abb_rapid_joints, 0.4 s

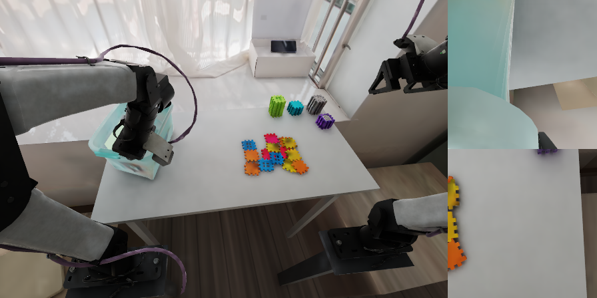R joints -14 76 89 -78 -6 -12, 278 -361 304, 44 0 -90, 0 -100 0, 90. L joints -20 86 60 -68 -25 81, 243 296 137, 9 41 -91, -98 21 0, 11. Camera -92 103 560, 62 -10 -78, -10 -99 5
T_ROB_R: MoveAbsJ [-13.7,75.6,89.4,-78.4,-5.7,-12.5], vmax, fine, tool0;
T_ROB_R: g_MoveTo 89.6;
T_ROB_L: MoveAbsJ [-19.9,85.7,60.4,-68.4,-24.7,81.1], vmax, fine, tool0;
T_ROB_L: g_MoveTo 11.1;

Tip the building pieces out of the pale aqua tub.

T_ROB_R: MoveAbsJ [-10.3,75.2,89.3,-78.4,-4.1,-9.1], vmax, fine, tool0;
T_ROB_R: g_MoveTo 67.8;
T_ROB_L: MoveAbsJ [-20.1,85.8,60.5,-68.7,-24.6,81.3], vmax, fine, tool0;
T_ROB_L: g_MoveTo 50.7;
